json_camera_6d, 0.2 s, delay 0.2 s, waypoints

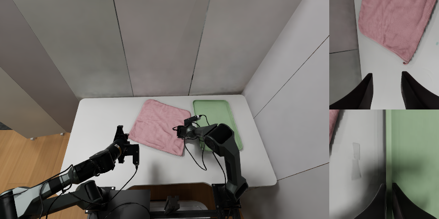R 209 152 1046, 54 17 82, 81 -36 -45, 6. L -175 137 791, 13 -18 98, -1 98 18, 34. Camera 981, 2 -55 -84
{"right": {"position": [0.209, 0.152, 1.046], "rotation": [-0.221, -0.916, 0.336, 0.813, -0.363, -0.455], "gripper": 0.006}, "left": {"position": [-0.175, 0.137, 0.791], "rotation": [0.991, 0.035, -0.128, -0.012, 0.984, 0.179], "gripper": 0.034}}

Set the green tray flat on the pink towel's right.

{"right": {"position": [0.214, 0.172, 1.055], "rotation": [-0.193, -0.911, 0.365, 0.824, -0.352, -0.443], "gripper": 0.000}, "left": {"position": [-0.175, 0.137, 0.792], "rotation": [0.991, 0.042, -0.125, -0.020, 0.985, 0.171], "gripper": 0.034}}
